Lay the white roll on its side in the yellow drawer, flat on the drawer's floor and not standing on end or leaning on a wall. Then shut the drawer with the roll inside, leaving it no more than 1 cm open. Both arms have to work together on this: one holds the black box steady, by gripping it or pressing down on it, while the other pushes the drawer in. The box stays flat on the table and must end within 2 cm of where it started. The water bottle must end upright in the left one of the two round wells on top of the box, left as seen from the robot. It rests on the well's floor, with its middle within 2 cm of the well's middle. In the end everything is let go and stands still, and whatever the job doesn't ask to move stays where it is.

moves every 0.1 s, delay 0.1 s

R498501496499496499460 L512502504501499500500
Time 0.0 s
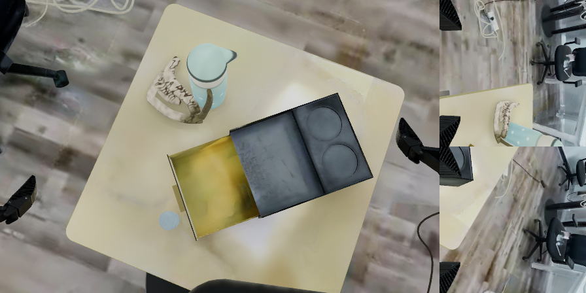C579 R594693306481558579598502521106e585642174 L404694283535559573591498459105e428633166

R496502491499493498460 L523504508503497500500
R494505484498487496462 L541507513505495498500e513497491
R492508478497483494478e536477489 L550508516506494498500e513496490
R491510474496481493492e539474490 L559511514505496498500
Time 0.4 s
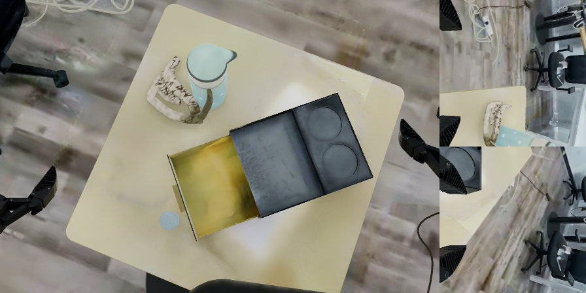C579 R591694302473560575594499535067e590639172 L414695287530554579594500465105e433633165

R488512471496479493500 L560511517505495498500
R488511471496479493500 L560509519506494498500e519505500
R489511471495479493500 L560508520507493498500e513504502
R488510471496478493500 L562511516506495497500
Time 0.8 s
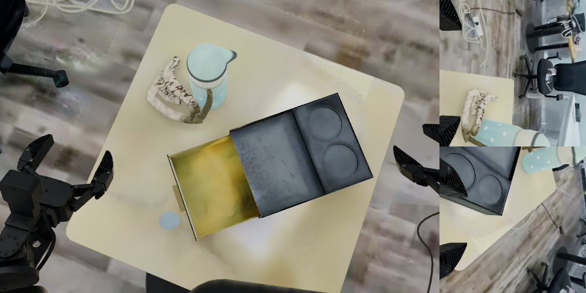C579 R587697291458567562579492561063e604629170 L437699295522547586597502474105e442635164

R489510471496478493500 L562512517506495497500
R489511470496479493500 L560510519506494498500e516512513
R489510472496479493500 L560510519506494497500e506513517
R488510471495478493500 L561511518506495498500
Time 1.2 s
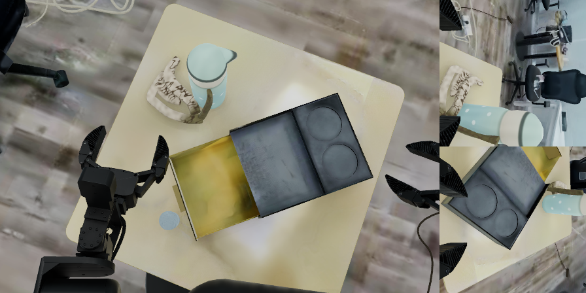C579 R582700280449574544555489583063e614622171 L460703302514538591599502484105e450639168

R488509471496478493500 L561511518506494498500
R488509471496478494500 L560510518506494498500e505520533
R488509471496478494500 L559510517506496498500e503520539
R490509472496479493500 L548508514504498499500
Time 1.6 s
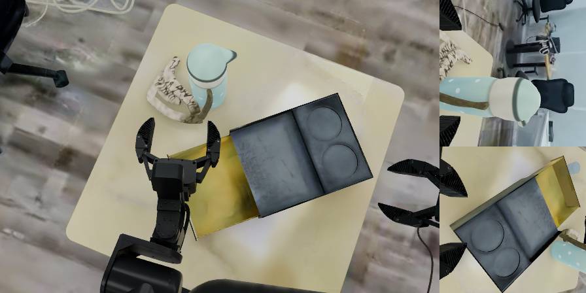C579 R577703269446581522524490596063e622615177 L482707309505530595600501495105e453646179

R488509471496479493500 L538506511503498499500
R487507472496478494500 L520503507e495508521
R487506472496478494500 L509501503e487505514
R488506475497479494500
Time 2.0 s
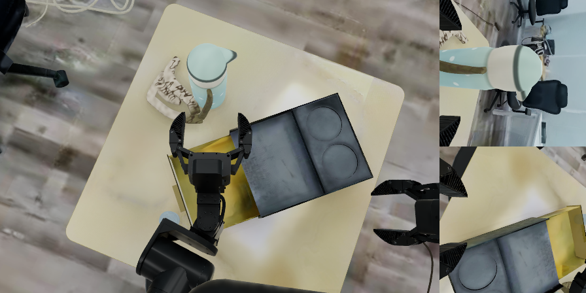C579 R573707257451587502493494600063e628611184 L494710313502526597600499498105e454651189

R487506476497481495500 L502500500
R491504482498485496500 Le485502509
R493502487499489497500 Le481503512
R496501494499494499500 L502499500
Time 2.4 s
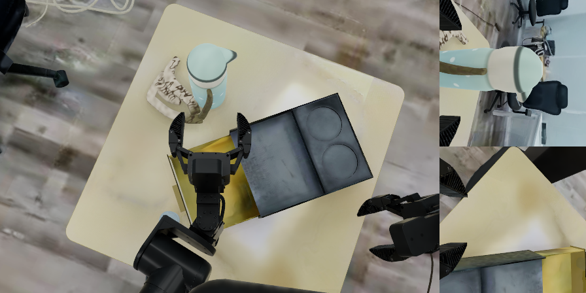C579 R569709249459590488469499595063e631609190 L494710313502526597600499498105e450652191

R497500498
hold
hold
hold
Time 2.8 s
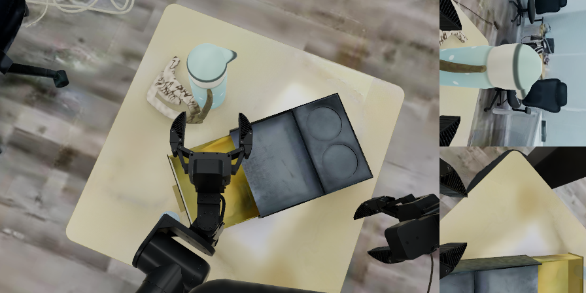C579 R568709248460590486466500594063e632610192 L494710313503526597600500497105e448652192

hold
hold
hold
hold
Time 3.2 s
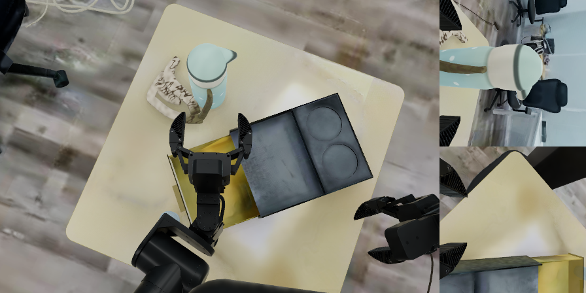C579 R568709248460590486466500594063e632610192 L494710313503526597600500497105e447652194

hold
L497503509
L494506518
L494507526e493506528
L495507529e492506533
L499504532
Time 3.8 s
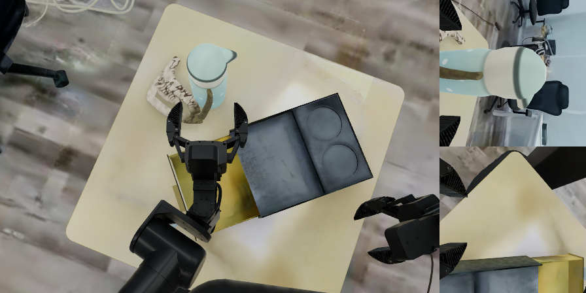C579 R568709248460590486466500594063e632610192 L492712320502526596600499498105e447653200

L501504531
L503503529
L501503527e498501531
L500503515500500500460e495500522
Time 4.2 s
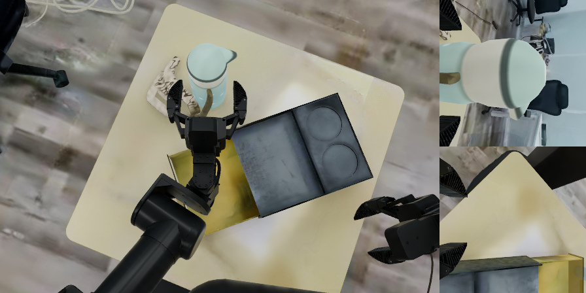C579 R568709248460590486466500594063e632610192 L492713332502526597600499498105e448655211

L501500505501501502460
L502502499499501501460
L501502499499500500460
L500501499500500500460
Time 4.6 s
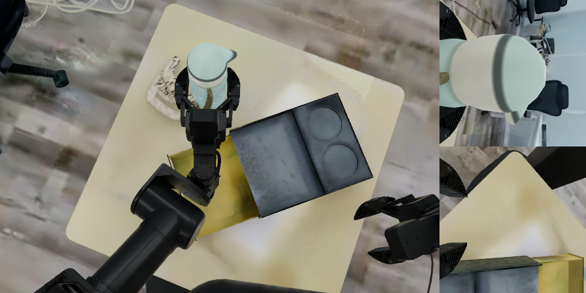C579 R568709248460590486466500594063e632610192 L492713335502526597600500498078e446655215

L500501499500500500460
L501501500500500500460
hold
hold
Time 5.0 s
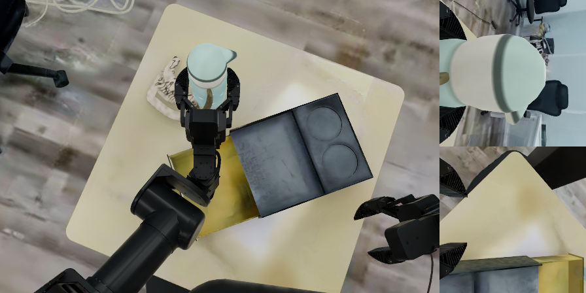C579 R568709248460590486466500594063e632610192 L492713335502525597600500498078e446655215

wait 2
L500487500
L500474499
L499452501
L501439503e471495494
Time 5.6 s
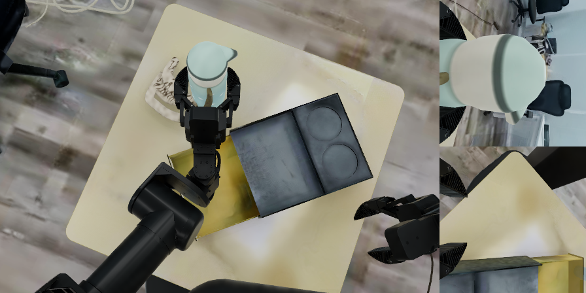C579 R568709248460590485466500594063e632610192 L492709334502528596600501497078e443654213

L500443503503500499490e474495499
L502453502
L502472502
L501486502
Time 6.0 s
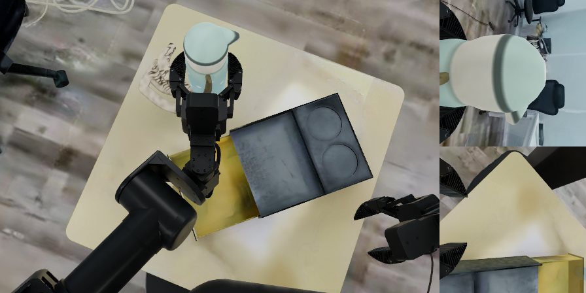C579 R568709248460590485466500594063e632610192 L492691334503527596600501497078e435653212

L498495502
L498494502
L498494502
L499495502
L499497501
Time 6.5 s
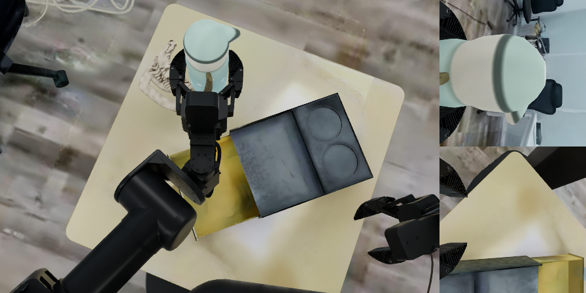C579 R568709248460590485466500594063e632610192 L492689334503526596600500497078e434653212

L499498501
hold
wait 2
L512493496
L524486492500502500490
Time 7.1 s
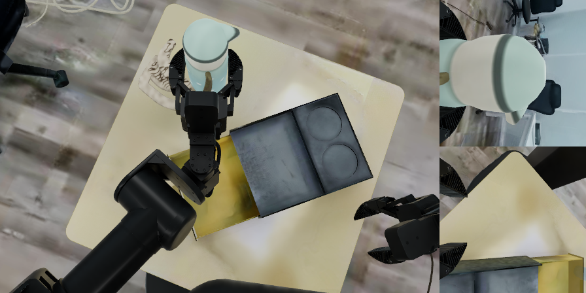C579 R568709248460590485466500594063e632610192 L492689334502526597600501498078e434653212

L545484485500511498490
L553486481500517499490
L552493481500522500490
L547497483500524500490
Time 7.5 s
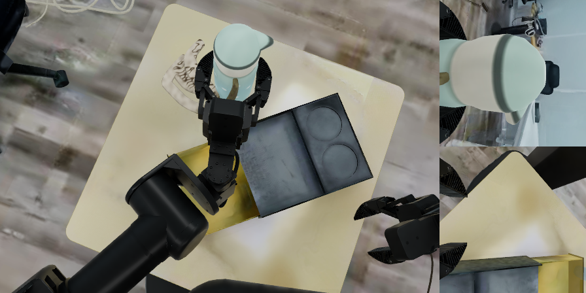C579 R568709248460590485466500594063e632610192 L509683328518526595598500481078e434653212

L542501484500524500490
L543500484500524500490
L542500484500524500490
L541501485499524501490
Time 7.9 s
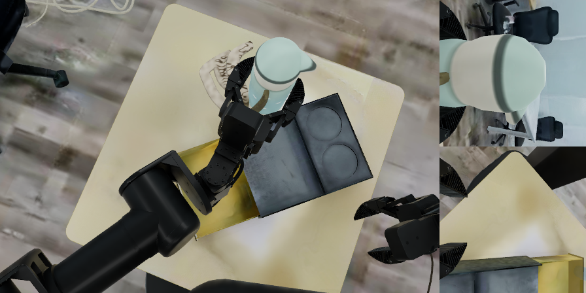C579 R568709248460590485466500594063e632610192 L527683322550525583586500448078e428651218

L541502485499523501490
L541501485500523500490e506500519
L540503484500523500490e510500519
L539503485500522500490
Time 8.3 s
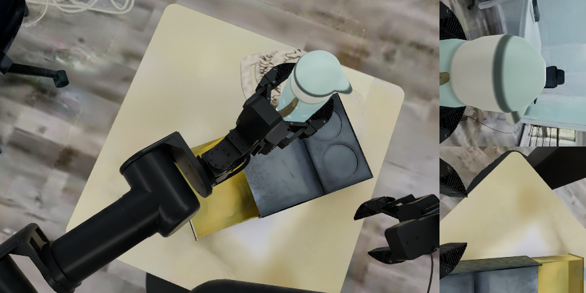C579 R568709248460590485466500594063e632610192 L544683315575526561563500422078e428650226

L535508489500516500490
L532514490500511500490
L524519489499506500490
L516520492
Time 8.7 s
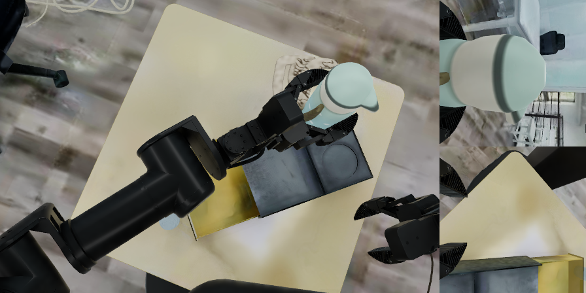C579 R568709248460590485466500594063e632610192 L557687311586526544546501411078e434650233

L509518495
L505515496
L503508497
L503503496
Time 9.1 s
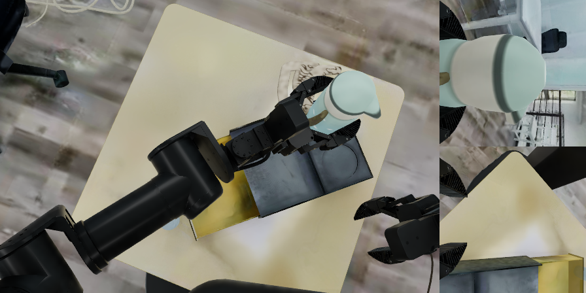C579 R568709248460590485466500594063e632610192 L559693310586527544545501411078e438651233

L504500496
L504500496
L503500496
L503500496
L502500497
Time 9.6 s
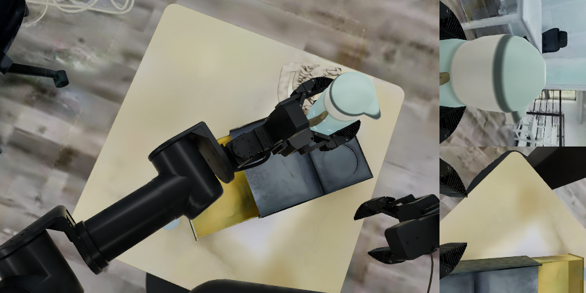C579 R568709248460590485466500594063e632610192 L559694310586527544545501411078e438651233

L502500499
hold
hold
hold
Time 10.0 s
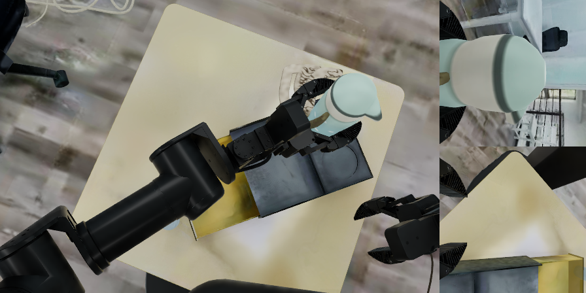C579 R568709248460590485466500594063e632610192 L560694309586527543545500411078e438651233

hold
L500500500500500499529
L500500500500500500529
L500501500500500500525
L498504500500500501513
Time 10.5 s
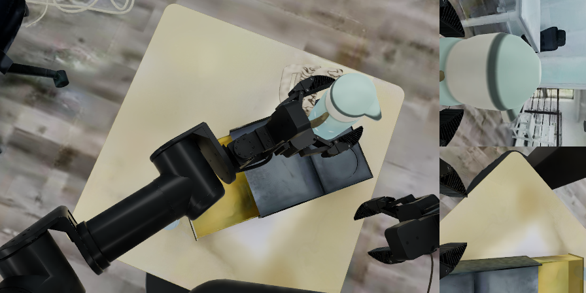C579 R568709248460590485466500594063e632610192 L560693309587525543544500410098e439651233

L498504500
L498503500
L499501500
hold
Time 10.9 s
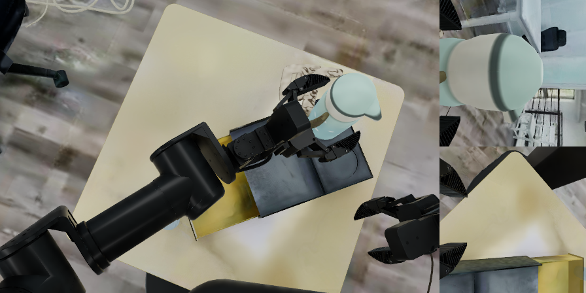C579 R568709248460590485466500594063e632610192 L560693309586526543545500410106e438651233

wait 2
L487499494
L475498488
L463499481
L458496478
L453498475
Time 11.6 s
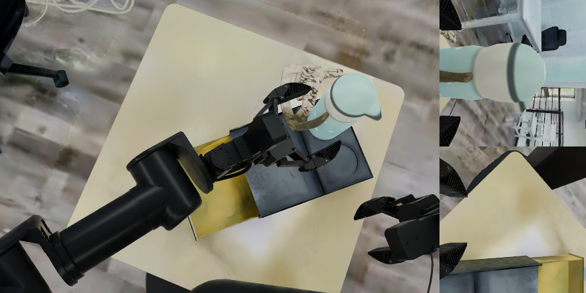C579 R568709248460590485466500594063e632610192 L549693303587526543544501410106e427649228

L453500474499500501500
L450506470498502503500
L448508468498504505500
L447511466497504505500e462473476
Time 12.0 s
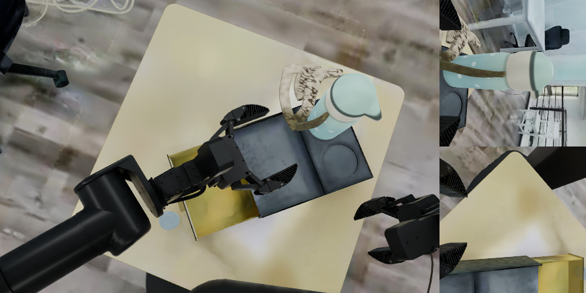C579 R568709248460590485466500594063e632610192 L528694292587529540542501409106e410641220

L448510467498504505500e467472476
L448513466498504505500
L447514467497504505500
L448518466497503505460
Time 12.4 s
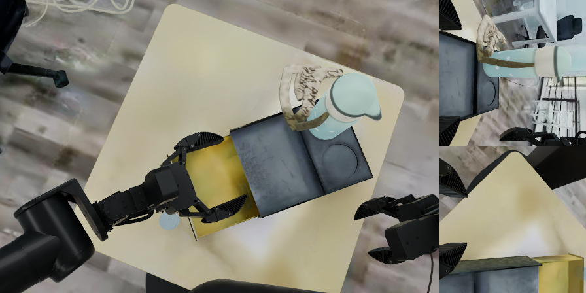C579 R568709248460590485466500594063e632610192 L507698279587537534536501407106e395629213

L448522467498503505460
L449527467497504506461
L449529468497504506476
L452530469498503505492e496492489
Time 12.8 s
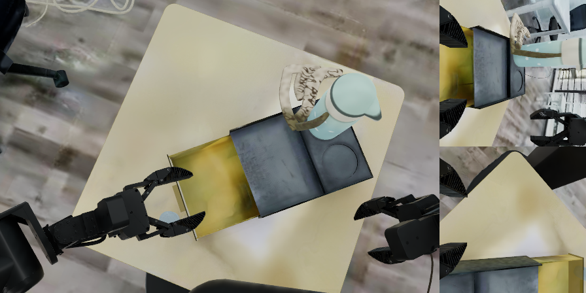C579 R568709248460590485466500594063e632610192 L486706266586543528531501405067e388619210

L453534468497503505500e500499488
L462528476497502504500
L471522483499501503500
L486512492
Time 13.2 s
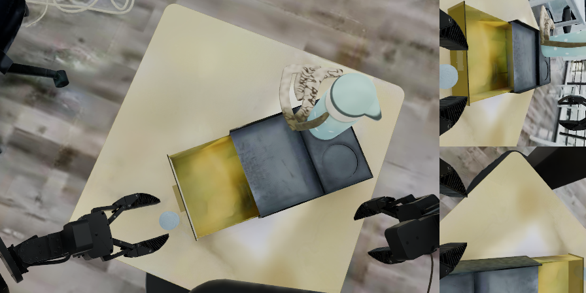C579 R568709248460590485466500594063e632610192 L469717256584549524527501404063e387617207

L496505496
hold
hold
L506508500
L510515501499501500500
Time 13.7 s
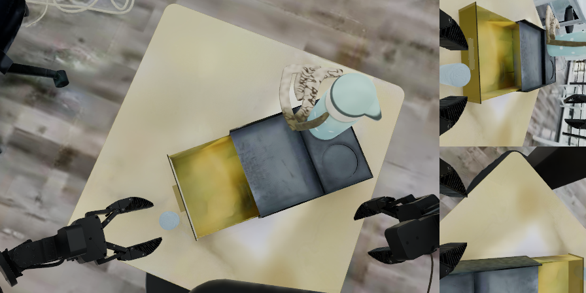C579 R568709248460590485466500594063e632610192 L467720254583550523527501404063e388619207

L513519503
L512520505
L513520504
L511520504500501500500
